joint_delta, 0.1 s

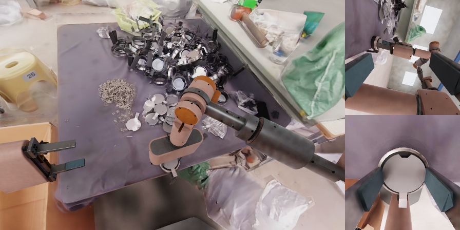R joints 150 -108 -144 -38 37 91 41, 447 14 43, 0 0 -100, 9 -100 0, 55. L joints -108 -77 87 -61 -96 95 -4, 485 270 157, 5 -100 -7, 25 -6 97, 76. Camera 307 117 575, 49 -25 -83, -27 -96 13

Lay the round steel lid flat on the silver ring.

R499501493498505496503498 L500500500500500500500499
